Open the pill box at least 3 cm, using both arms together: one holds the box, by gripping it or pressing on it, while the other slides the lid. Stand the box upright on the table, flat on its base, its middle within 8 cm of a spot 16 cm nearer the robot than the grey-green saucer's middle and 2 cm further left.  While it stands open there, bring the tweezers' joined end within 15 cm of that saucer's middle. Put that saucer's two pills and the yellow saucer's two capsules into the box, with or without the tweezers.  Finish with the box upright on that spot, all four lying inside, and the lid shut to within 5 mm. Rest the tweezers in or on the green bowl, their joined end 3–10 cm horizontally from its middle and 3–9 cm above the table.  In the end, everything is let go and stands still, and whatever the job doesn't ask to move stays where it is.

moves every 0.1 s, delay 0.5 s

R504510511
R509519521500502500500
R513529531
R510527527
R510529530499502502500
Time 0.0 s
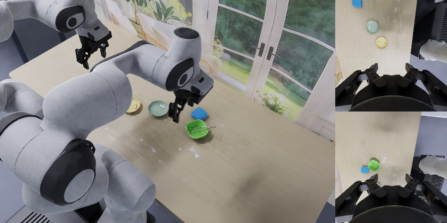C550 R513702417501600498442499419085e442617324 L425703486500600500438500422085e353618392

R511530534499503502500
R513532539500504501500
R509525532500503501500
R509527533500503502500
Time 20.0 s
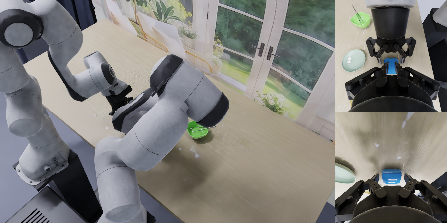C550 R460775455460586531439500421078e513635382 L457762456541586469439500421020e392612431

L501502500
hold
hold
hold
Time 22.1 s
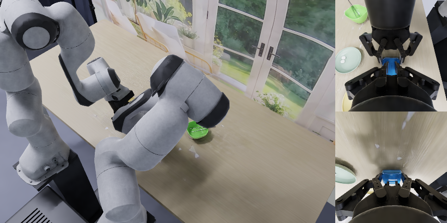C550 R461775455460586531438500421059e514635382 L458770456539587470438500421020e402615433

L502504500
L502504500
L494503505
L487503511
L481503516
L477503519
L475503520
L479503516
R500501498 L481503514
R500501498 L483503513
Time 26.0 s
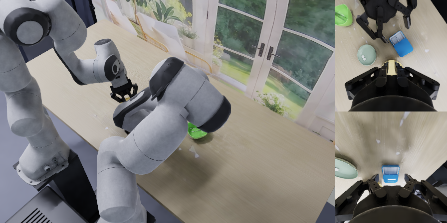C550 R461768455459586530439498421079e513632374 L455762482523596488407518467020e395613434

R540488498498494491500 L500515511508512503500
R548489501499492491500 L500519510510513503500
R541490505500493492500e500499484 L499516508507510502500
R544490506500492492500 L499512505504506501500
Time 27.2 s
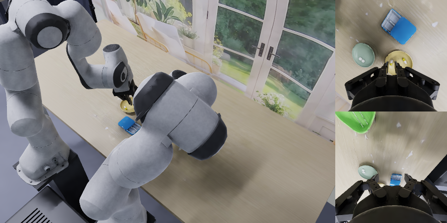C550 R487754451470594516453501412079e507622351 L458768489518598500402518497020e406618437

R549495505499491491477
R554495505498490490486
R544495505499492491500
R546494506499491491500
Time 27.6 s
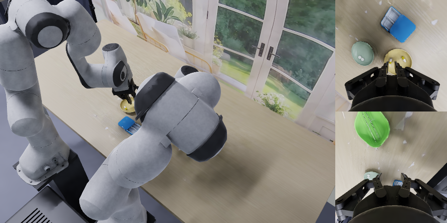C550 R499753451475596512459501409053e507623351 L457768491518598501402518497020e406618437

R548494505498490491500
R554494505498490490500
R545495505498492492500e501501510
R546495505498491491500e502502510
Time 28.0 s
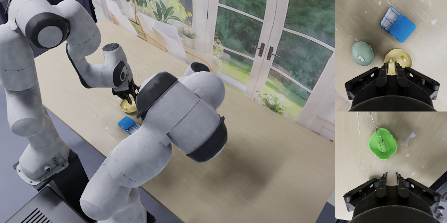C550 R511753451480598509466502406026e507623351 L457768491518598501402518498020e406618437

R549496504498490491500
R552496503498490490500
R545496503498492491500
R539501500499493493500
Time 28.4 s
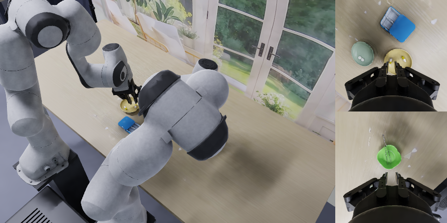C550 R523752451486599506472501404026e508624353 L457768491518598501402518498020e406618437

R532506498499494495500
R528508497499495496500
R525509498500495497500
R521508500500496498500
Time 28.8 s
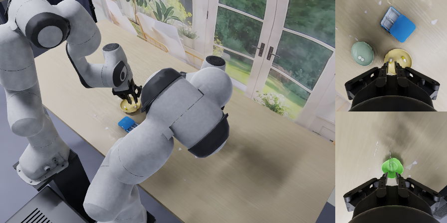C550 R535752451492600502479501402026e509624356 L457768491517598501402518497020e406618437

R518507502501496498500
R517507503501496499500
R516507504501496499500
R516507504501497499500e511509501
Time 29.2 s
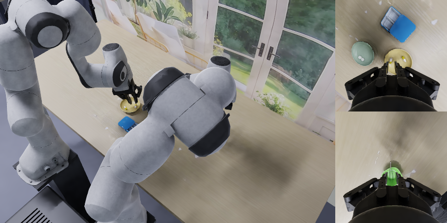C550 R543753449497600500483499401026e510625357 L457768491518598501402518497020e406618437

R516507503501497499500e511508501
R513505504502497499500
R511503505502497499500
R509502506502497499500
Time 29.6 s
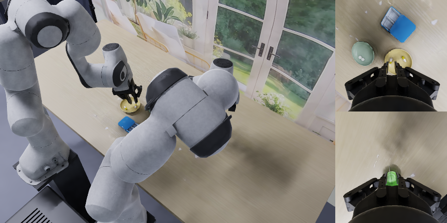C550 R546755448498600499485499401026e511626357 L457768491518598501402518497020e406617437

R508502507502497499500
R508502507502498499500
R508502506502498499500
R507502505
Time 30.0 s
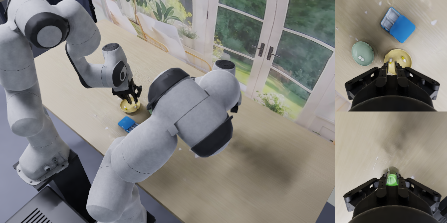C550 R548756447499600498485498401026e512627358 L457768491518598501402518497020e406617437

R505502504
R502502503
R500501502
hold
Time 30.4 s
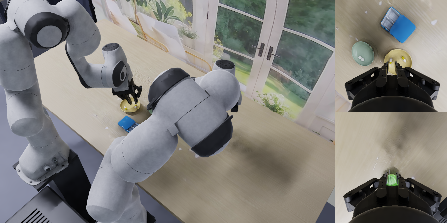C550 R549756447499600498486498401026e513627358 L457768491518598501402518497020e406617437

hold
hold
hold
hold
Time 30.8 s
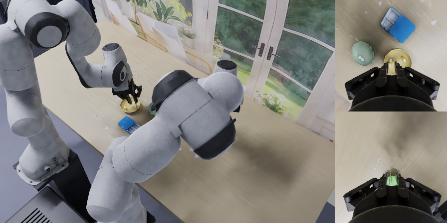C550 R551757448499600499487499401026e514628358 L457768491518598501402518497020e406617437

hold
hold
hold
R499507500 L501504500500506499500
R498515501 L503507500500512498500
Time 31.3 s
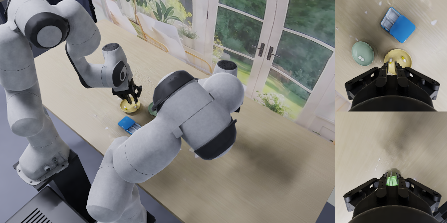C550 R551757449499600500487500401026e515629357 L457768490518598501402518497020e406617437

R498515501 L502507500500511498500
R497519501 L502509503500512498500
R497520501 L502510505499513498500
R498520501 L503512505499513498500
R498517502 L504511505499510498500
R498512502 L505513505499507499500
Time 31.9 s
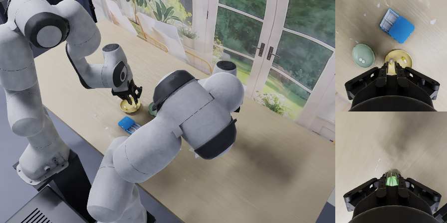C550 R551758449500600500489500401026e515629358 L458768489518598500402518503020e406617437

R499507503 L505514504499504499500
R500504503 L505514504498503499500
R501503502 L505515504
R501503502 L504516505
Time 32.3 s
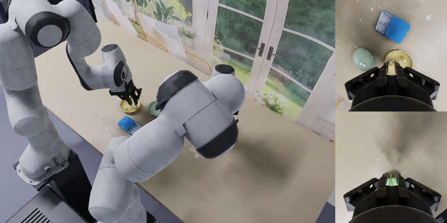C550 R550762449501600499490499401026e517631360 L457769489520598498403520514020e406618438

R501503502 L504515505
R501503502 L504513505
R501502502 L504510506
L504508506
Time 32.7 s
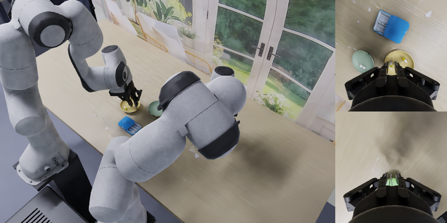C550 R550764449500600499490499401026e518632360 L458771489520598497404520518020e408619440

L503507506
L503507506
L502507505
L502505503
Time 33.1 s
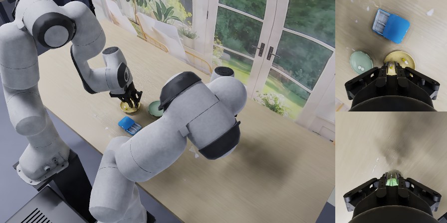C550 R550765449500600500488500401026e518632360 L458773488520598496404520518020e410620441

L502503501
L500503499
L499503498
L499503498
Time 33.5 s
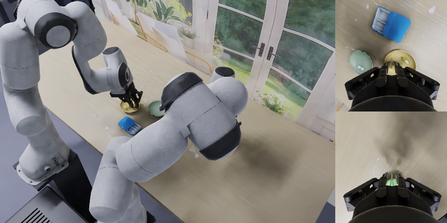C550 R550765449499600500487500401026e519633360 L459774489521598496404521518020e410621442

L499503498
R500499499500500500474 L499503498500500501480
R500499499500500500474 L499503498500500501480
R500499499500500500477 L499503498500500501484
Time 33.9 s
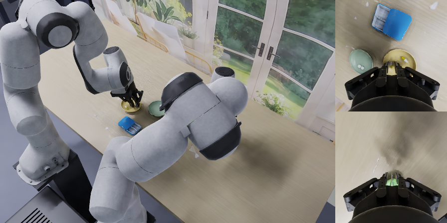C550 R550765449499600500487500401026e519633360 L459774490521598496404522519020e411621442

R500499499500500500486 L499501499500500500491
R500499499500500500495 L499501499500500500491
R500499499500500500495 L499501499500500500491
R500499499500500500495
hold
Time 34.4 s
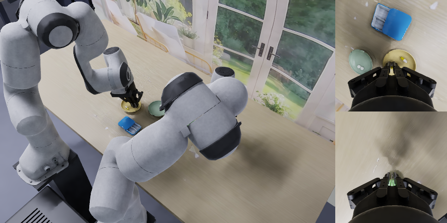C550 R550765449499600500487500401009e519633360 L459775490521598496404521519009e411621442

hold
hold
hold
L499490499500499501491
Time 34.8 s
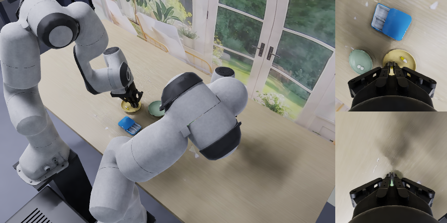C550 R550765449499600500487500401005e519633360 L459775490521598496404522519009e411621442

L499478499
L499469493499490502491
L499460486499482503491
L498463472498476503491
L496469461498474503491
L494478453498473503491
L493484453498473503491
L493487455499472503491
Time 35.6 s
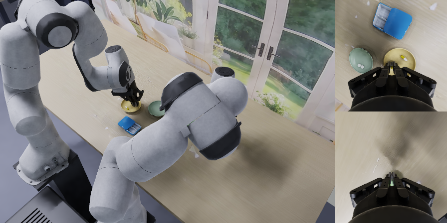C550 R550765449499600500487500401005e519633360 L460773491519598497403519515009e410620441

L494488458500472502491
L495488459501472502491
L496488459501472502491
L497489458500472501491
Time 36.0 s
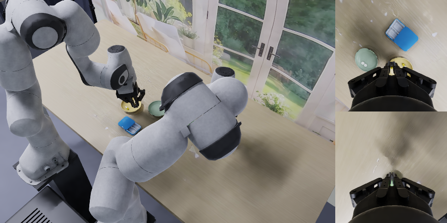C550 R550765449500600500487500401005e519633360 L461767482513599498401513491009e404616435

L497489458500472501491
L496490468499479500491
L496492470499481500491
L495494471499482500491
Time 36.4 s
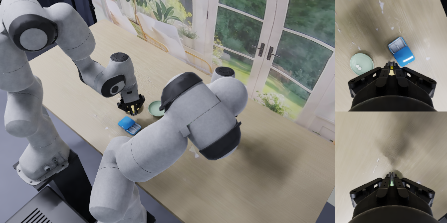C550 R550765449500600500487500401005e519633360 L460767470507600500406506466009e401614431

L495495471499482501491
L496494476499487500491
L496497482499489500491
L496500487499490500491
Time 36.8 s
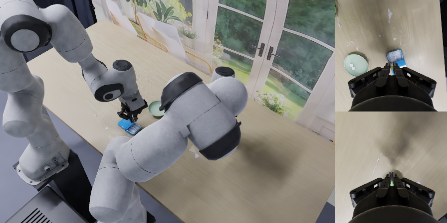C550 R550765449500600500487500401005e519633360 L460766460504600502417504444009e399613429

L495502490499490500491
L496504490499490500491
L497506490499490501491
L498507491500490500491
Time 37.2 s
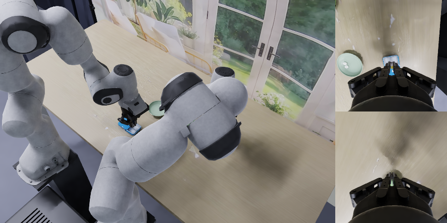C550 R550765449500600500487500401005e519633360 L460767455501600501426502433009e399613428

L500506492500491500491
L502503493500493499491
L504500495501495498491
L505498496501496498491
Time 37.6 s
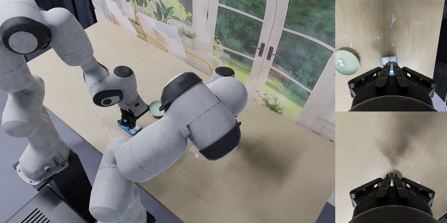C550 R550765449500600500487500401005e519633360 L459769454500600500431500427009e400614428

L505497496501497497491
L505496496501497497491
L505496496501498497491
L503497496501498498491
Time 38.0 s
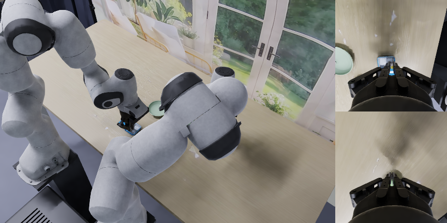C550 R550765449500600500487500401005e519633360 L457771452498600499436498423009e402614428

L501497497
L499498498
L498498500
L497498501
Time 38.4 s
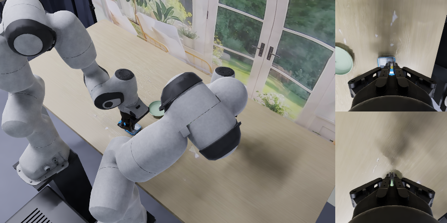C550 R550765449499600500487500401005e519633360 L458771452498600499437498422009e403615428

L497498501
L498498501
L499498501
L500498501
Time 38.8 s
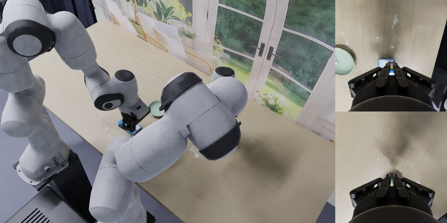C550 R550765449499600500487500401005e519633360 L459771451499600500438500421009e403615427

hold
hold
hold
hold
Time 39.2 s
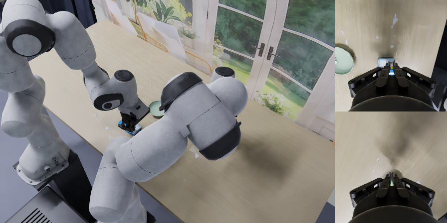C550 R550765449499600500487500401005e519633360 L458771451500600500438500421009e403615427

hold
L499500500500500500514
L499500500500500500511
L500500500500500500511
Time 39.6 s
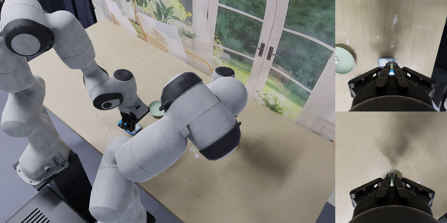C550 R550765449499600500487500401005e519633360 L458771451500600500438500421009e402614427

L500500500500500500508
hold
hold
hold
hold
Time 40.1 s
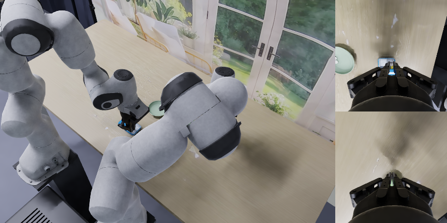C550 R550765449499600500487500401005e519633360 L458771451500600500438500422016e402614427

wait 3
R499479501 L498483511498503502500
R497459503 L495467522496506504500
R489455507 L493468535494507505500
R482460509497499498495 L493474545494507504500
R474471510496499498495 L491485550494508504500
R477483507496499499495 L491495539496507504500
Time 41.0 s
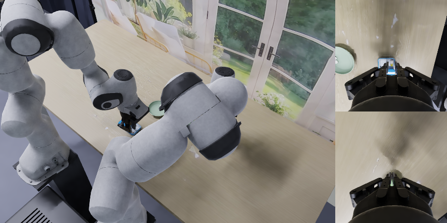C550 R550764449499600500487500401005e518632360 L458771451500600500438500422020e401614427

R475491509497500499495 L492500538496507505500
R474497512497502500495e489494514 L493503539495508505500
R469500518498502500495e491496517 L493504545494508506500
R475500517498502499495 L495505539495507505500
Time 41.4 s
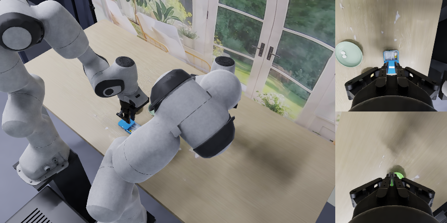C550 R547753454499600503487503401005e513627358 L456763461496600496434495425020e394612429

R473500519498502499495 L496514538495507505500
R471501521498503499495 L497523536494508506500
R469502523498503499495 L496529536494508506500
R466505525499503499495 L498525528495506505500
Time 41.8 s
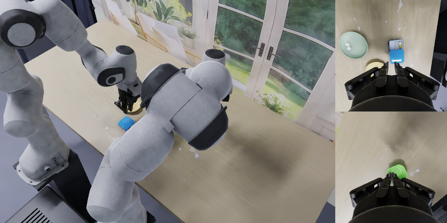C550 R538749457499600502490501401005e509624360 L453761472493600494430491429020e393612432

R466508527499503499495 L500519518496504504500
R470510526499503499495 L503512508496503503500
R481508522500503498495 L505507503496503502500
R486509521e504509519 L505504501497502501500
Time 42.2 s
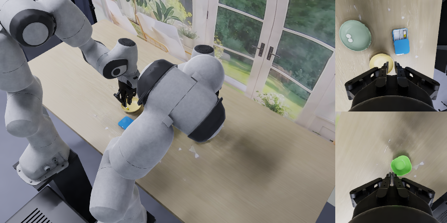C550 R529749463498600501490501400005e507624365 L451762483489599491427486433020e399614435

R491510520 L504504500497502500500
R493512520 L503504500497502500500
R493511520 L502504500
R493511519 L501503501
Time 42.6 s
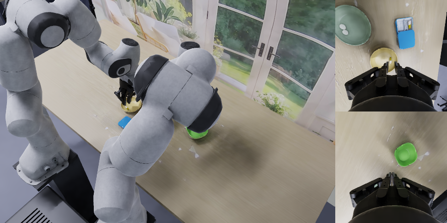C550 R517751468498600500489499401005e505624370 L449767488485598490426483435020e406617437

R494511518 L500502501
R495511518
R496511517
R496511518
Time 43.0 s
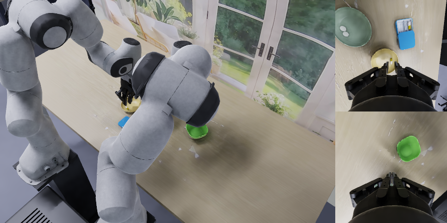C550 R512753471500600499489499401005e504625374 L450767488485598488425481437020e407618438

R496510517
R498509516
R500508514
R502507513
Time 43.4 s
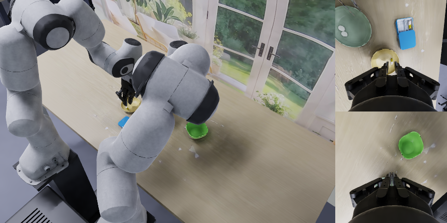C550 R509754473500600499489499401005e504626376 L450768488485598487424480438020e409619438

R503507512
R502506512
R502506512
R501506511
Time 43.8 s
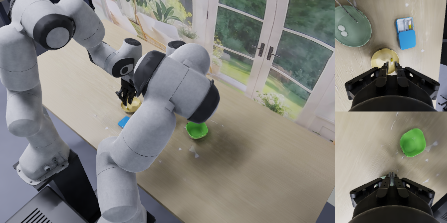C550 R508755474500600499489499401004e505626377 L450768488485598487424480438020e409619438

R500505508
R500503504
hold
hold
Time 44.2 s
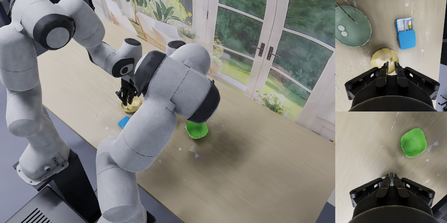C550 R508755475500600500488500401004e506627377 L450768488485598487424480438020e409619438

R501498498
R501498498
R501498498
R501498498
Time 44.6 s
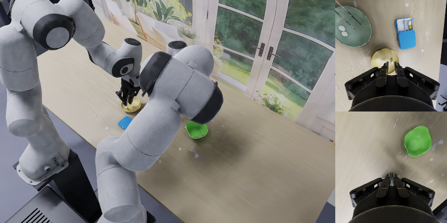C550 R508757478500600500487500401004e508629379 L450768489485598487424480438020e409619438

R501498498
R501498498
R501498498
R501498498
R501498498
R500498498
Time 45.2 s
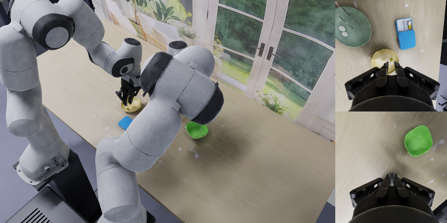C550 R508757478499600501487501401004e508630379 L450768488485598487424480438020e408619438

R500499498
R499500497
R498500497
R498501497
R498501498
R499500498
